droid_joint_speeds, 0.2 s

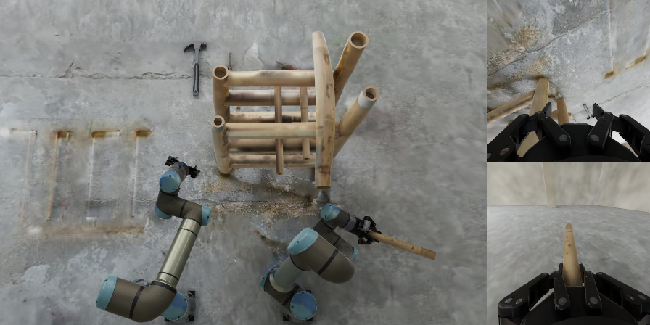R joints 50 -71 137 -189 -143 231, 303 -640 140, -28 -82 -50, -95 32 1, 38. L joints 72 -92 109 -141 -86 12, 607 238 307, 53 -8 -84, 41 89 17, 88. Camera 2 3 2158, 31 -1 -95, 0 -100 1

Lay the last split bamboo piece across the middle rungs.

[0.52, -0.58, 0.42, 0.23, 0.01, 0.09, 1.00, 0.00, 0.00, 0.00, 0.00, 0.00, 0.00, 0.00]
